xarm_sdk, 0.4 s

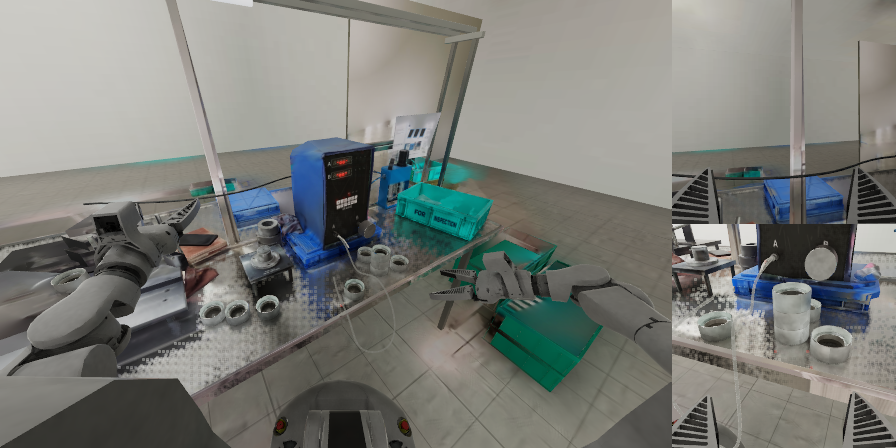R 319 -309 68, 50 72 -48, 82 -58 -1, 119. L 278 440 368, 96 26 8, 26 -97 0, 119. Base. Camera -233 27 612, 87 0 -50, 0 -100 0
right.set_servo_cartesian([318.7, -308.8, 68.5, -179.3, -61.1, 54.0])
right.set_gripper_position(842)
left.set_servo_cartesian([277.7, 439.9, 368.1, -2.0, -85.3, -163.2])
left.set_gripper_position(844)
base.move(0.0, 0.0, 0.0)

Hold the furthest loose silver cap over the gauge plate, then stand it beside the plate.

right.set_servo_cartesian([318.6, -308.7, 68.4, -179.2, -61.0, 54.0])
left.set_servo_cartesian([277.8, 440.0, 368.0, -2.0, -85.4, -163.1])
base.move(17.7, -10.8, 1.5)
